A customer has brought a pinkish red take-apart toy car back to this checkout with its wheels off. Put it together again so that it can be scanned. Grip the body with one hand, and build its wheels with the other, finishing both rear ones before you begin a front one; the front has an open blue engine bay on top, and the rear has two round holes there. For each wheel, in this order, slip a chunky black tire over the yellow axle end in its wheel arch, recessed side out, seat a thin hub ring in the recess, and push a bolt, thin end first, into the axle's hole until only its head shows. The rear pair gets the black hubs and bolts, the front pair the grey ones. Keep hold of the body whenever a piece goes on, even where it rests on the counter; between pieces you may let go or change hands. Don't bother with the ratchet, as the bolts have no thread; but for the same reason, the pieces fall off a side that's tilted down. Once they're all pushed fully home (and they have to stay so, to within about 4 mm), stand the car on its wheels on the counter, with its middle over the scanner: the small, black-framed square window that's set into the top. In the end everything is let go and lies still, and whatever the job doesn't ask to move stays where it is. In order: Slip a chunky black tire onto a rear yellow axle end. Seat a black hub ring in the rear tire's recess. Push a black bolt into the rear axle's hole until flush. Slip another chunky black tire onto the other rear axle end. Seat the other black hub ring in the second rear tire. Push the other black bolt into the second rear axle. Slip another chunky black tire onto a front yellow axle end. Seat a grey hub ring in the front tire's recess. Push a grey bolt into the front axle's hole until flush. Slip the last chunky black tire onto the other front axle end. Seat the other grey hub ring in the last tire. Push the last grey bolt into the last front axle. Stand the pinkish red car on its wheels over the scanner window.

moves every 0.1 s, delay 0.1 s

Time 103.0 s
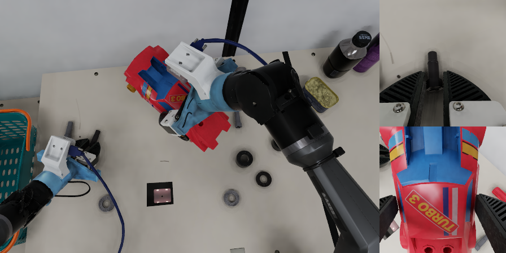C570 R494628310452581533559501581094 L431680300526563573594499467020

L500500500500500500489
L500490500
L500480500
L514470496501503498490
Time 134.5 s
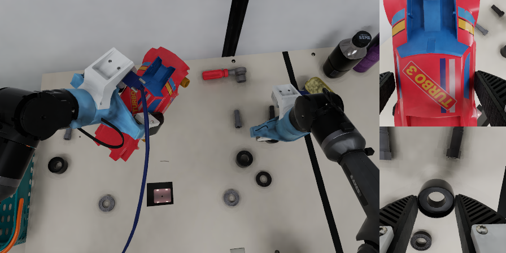C570 R549668303497598519599500517045 L474628308539581544576499435095

R437472508531481507490
R432471502532479509490
R430469497532479511490
R432465488530479514490
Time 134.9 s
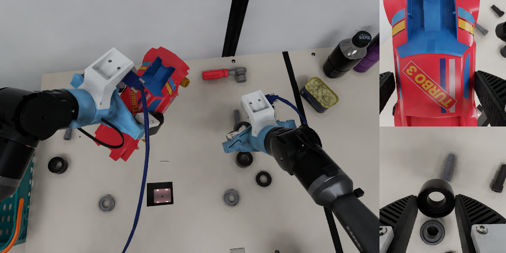C570 R527661303480586547592499540045 L474628308539581544576499435095

R434462482529480515490
R438459475527480517490
R440457470525480518490
R448459472522482516490
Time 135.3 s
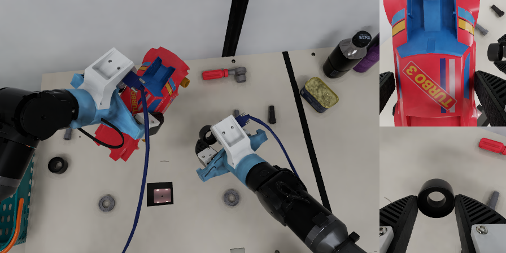C570 R506652294454564561580500560045 L474628308539581544576499435095

R452461474519484516490
R457465480515487514490
R459467484513489513490
R468475495509493508490
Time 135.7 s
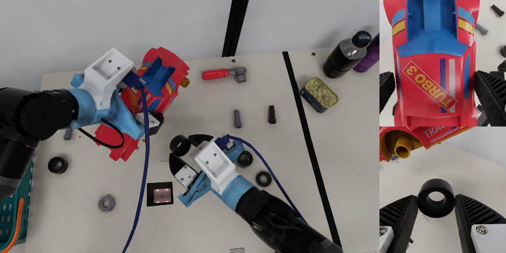C570 R491642286435545561568501573045 L474628308539581544576499435095

R476484504506496504490
R487491508502499502490
R493490507
R496489505
